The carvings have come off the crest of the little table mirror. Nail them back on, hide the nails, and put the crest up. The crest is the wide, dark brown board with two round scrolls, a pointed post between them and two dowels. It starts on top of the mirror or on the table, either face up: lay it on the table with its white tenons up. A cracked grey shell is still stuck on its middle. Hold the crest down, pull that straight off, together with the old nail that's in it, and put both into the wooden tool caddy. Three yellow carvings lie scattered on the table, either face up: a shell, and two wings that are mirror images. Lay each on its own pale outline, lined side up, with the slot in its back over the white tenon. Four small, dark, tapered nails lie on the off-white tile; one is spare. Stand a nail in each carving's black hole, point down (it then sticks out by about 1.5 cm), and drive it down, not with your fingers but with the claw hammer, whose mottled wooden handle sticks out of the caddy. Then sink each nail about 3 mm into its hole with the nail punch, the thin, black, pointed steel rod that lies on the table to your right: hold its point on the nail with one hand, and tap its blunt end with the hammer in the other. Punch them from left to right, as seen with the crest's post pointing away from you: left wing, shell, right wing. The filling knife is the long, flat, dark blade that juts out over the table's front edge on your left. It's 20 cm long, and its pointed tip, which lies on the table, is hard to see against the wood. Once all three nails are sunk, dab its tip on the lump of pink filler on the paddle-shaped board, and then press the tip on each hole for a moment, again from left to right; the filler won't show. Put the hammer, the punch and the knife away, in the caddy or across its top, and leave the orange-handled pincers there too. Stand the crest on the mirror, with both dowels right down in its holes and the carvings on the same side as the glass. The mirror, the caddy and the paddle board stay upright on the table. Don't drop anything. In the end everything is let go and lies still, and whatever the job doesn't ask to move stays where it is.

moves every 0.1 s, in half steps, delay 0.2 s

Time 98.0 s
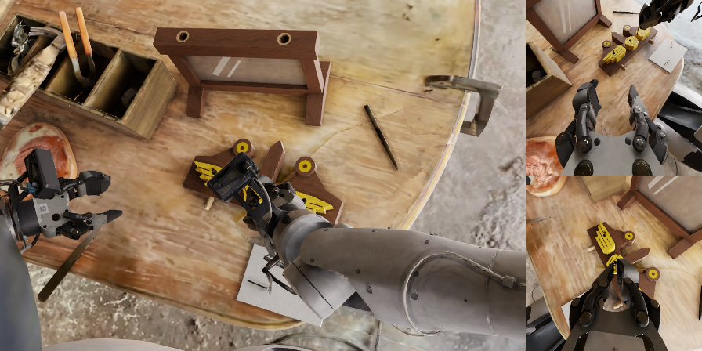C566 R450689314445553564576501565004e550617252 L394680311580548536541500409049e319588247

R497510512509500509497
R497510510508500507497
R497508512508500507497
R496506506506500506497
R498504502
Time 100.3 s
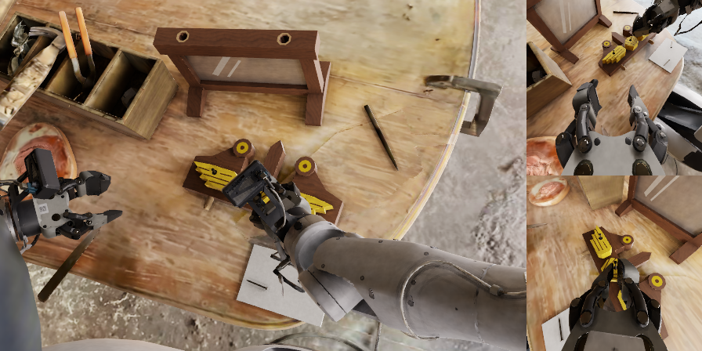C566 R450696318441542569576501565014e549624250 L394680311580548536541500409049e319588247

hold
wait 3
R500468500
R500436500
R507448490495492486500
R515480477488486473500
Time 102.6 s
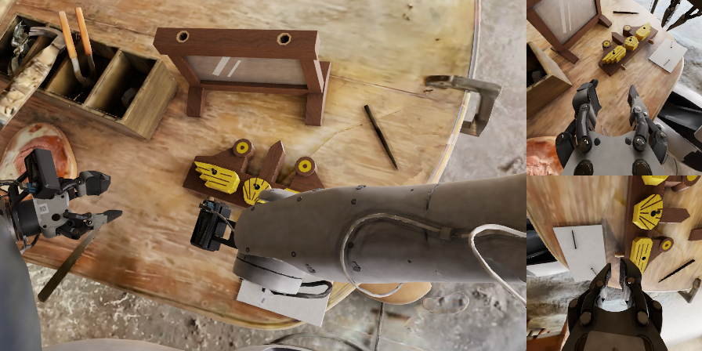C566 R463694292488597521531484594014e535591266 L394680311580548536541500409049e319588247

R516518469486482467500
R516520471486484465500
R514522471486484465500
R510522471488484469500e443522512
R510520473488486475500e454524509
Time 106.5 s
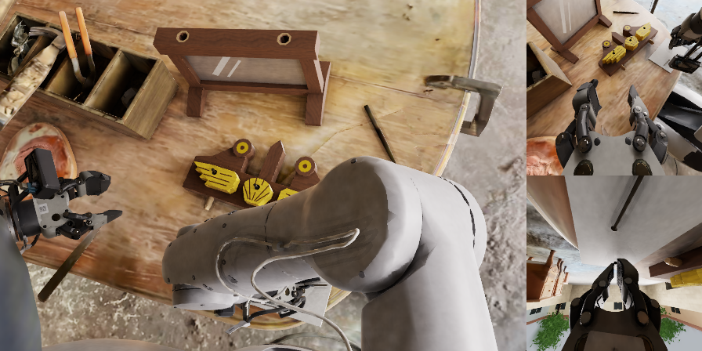C566 R471707276541591500498501600004e503598272 L394680311580548536541500409049e319588247

R500496502
hold
hold
hold
hold
hold
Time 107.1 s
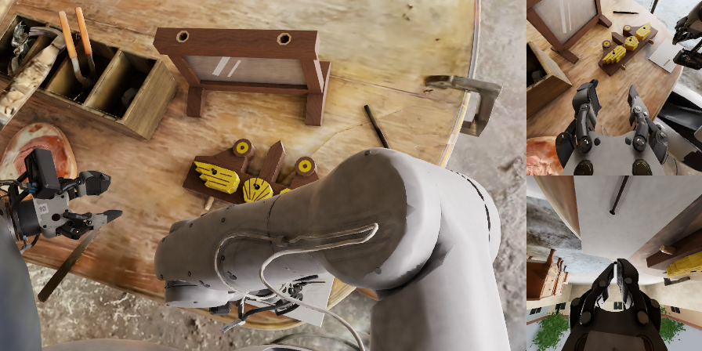C566 R471704276541591501498500600004e506595272 L394680311580548536541500409049e319588247

hold
R501486512507508514497
R499472522516516525497
R502462528518518529497
R501462524518518529497
R501464524518520529497
R501468524516520531497
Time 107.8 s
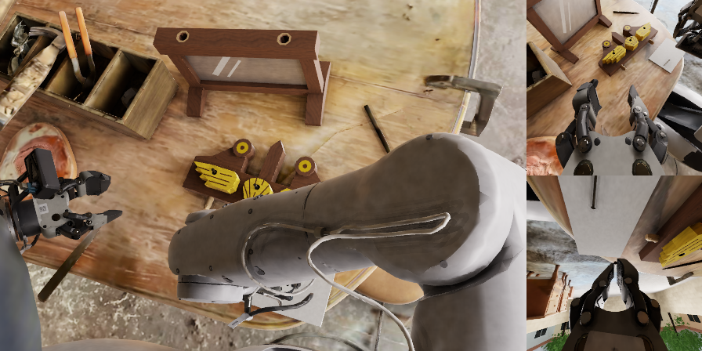C566 R470699281526596507509490599004e516591271 L394680311580548536541500409049e319588247

R502472526516520531497
R503474524518520529497
R501476522518518529497
R501480522516518531497
R503484524516520531497
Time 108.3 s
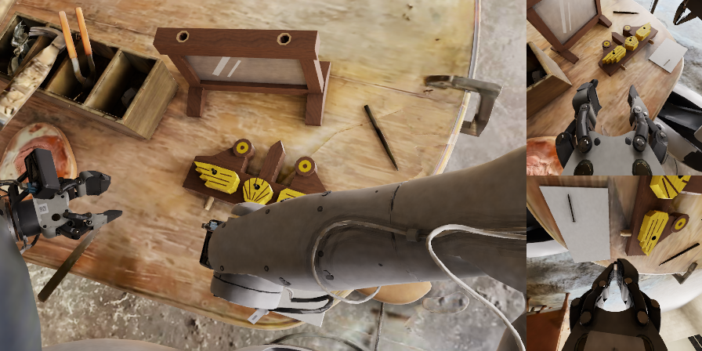C566 R470692287502598521530479593004e533587266 L394680311580548536541500409049e319588247

R503486522516520529497
R501490518516520529497
R501492520516520531497
R501496518516520529497
R503500518516520529497
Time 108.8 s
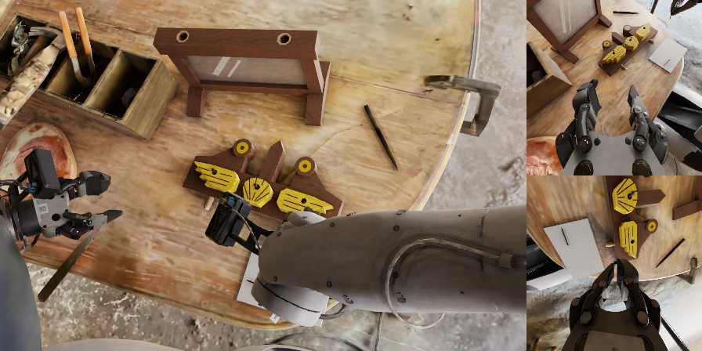C566 R469687295479589540554476581004e549592257 L394680311580548536541500409049e319588247

R501504516514518529497e543558457
R505506518514520529497e541562455
R501508518514520531497
R501512518516520531497
R503516520516520529497
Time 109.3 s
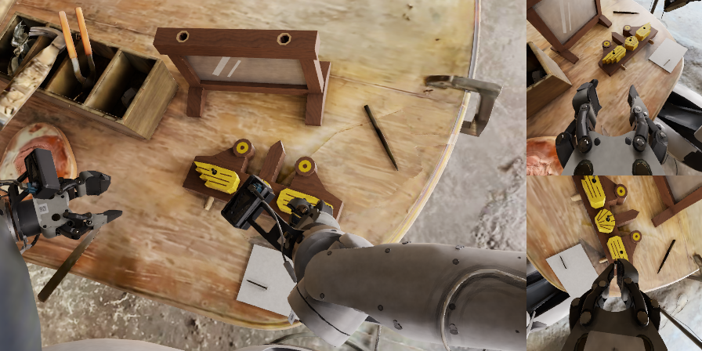C566 R469686301467576556570480568004e558603249 L394680311580548536541500409049e319588247

R505520518514520529497
R503520518514518527497
R505522514511516523497
R503520510507512518497e500554466
R502514504503508510497e501536476
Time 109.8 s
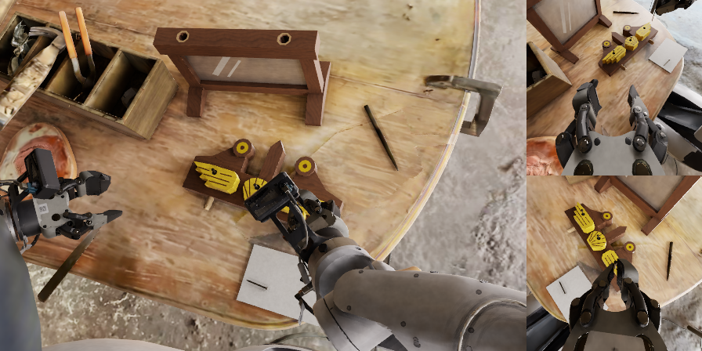C566 R469688308460554574585492553004e562618240 L394680311580548536541500409049e319588247

R502510506505508510497
R501508510507508514497
R503514510507510514497
R501514510507510514497
R498512504505506510497
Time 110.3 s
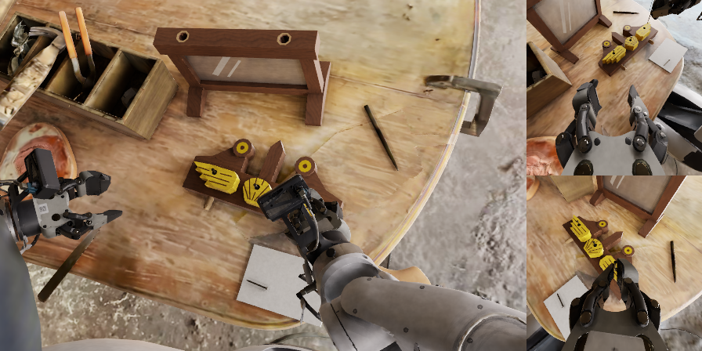C566 R469690310460547579588498547004e561625235 L394680311580548536541500409049e319588247

R498508498
hold
hold
hold
R502504498
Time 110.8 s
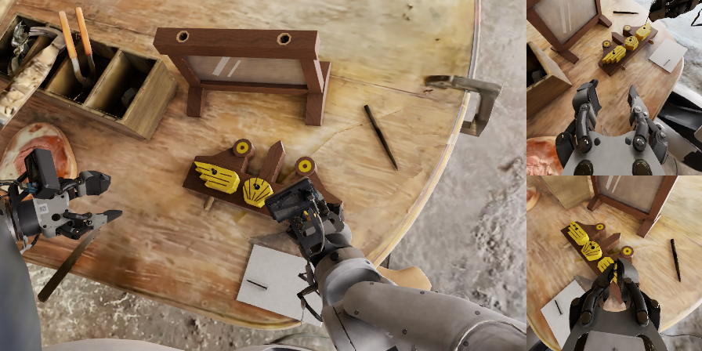C566 R469692311460542581590501543004e560629233 L394680311580548536541500409049e319588247

R506508498
R506512498
R502514498
R500516498
R498516498
R498512498
